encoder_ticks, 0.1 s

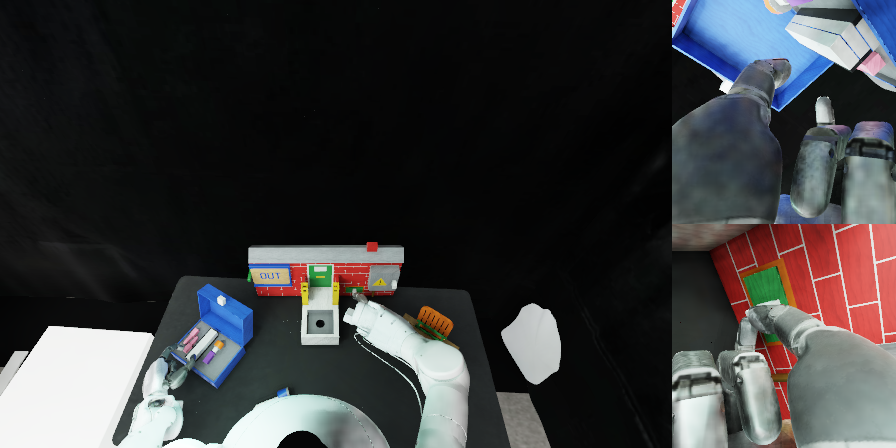R joints 78 -22 -16 55 43 -43 -3, 642 -128 45, 74 58 -35, 11 41 91, 0, tips -43 -89 190, -43 -93 190, -26 -72 102, -8 -80 92, 10 -88 83. L joints -32 -52 95 105 -79 -39 -3, 375 417 104, 77 -39 -50, 46 89 2, 36, tips -47 75 194, -46 121 194, -23 77 100, -6 82 91, 13 89 80. Camera -47 -36 1183, 68 -1 -73, 2 -100 3
2941,1802,1866,2677,2532,1556,2017,0,-43,-89,190,-43,-93,190,-26,-72,102,-8,-80,92,10,-88,83,1687,1452,3125,3244,1149,1599,2010,36,-47,75,194,-46,121,194,-23,77,100,-6,82,91,13,89,80

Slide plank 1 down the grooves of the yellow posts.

2941,1803,1866,2677,2532,1556,2017,0,-43,-89,190,-43,-93,190,-26,-72,102,-8,-80,92,10,-88,83,1721,1460,3095,3218,1143,1599,2016,36,-47,75,194,-46,121,194,-23,77,100,-6,82,90,13,89,80
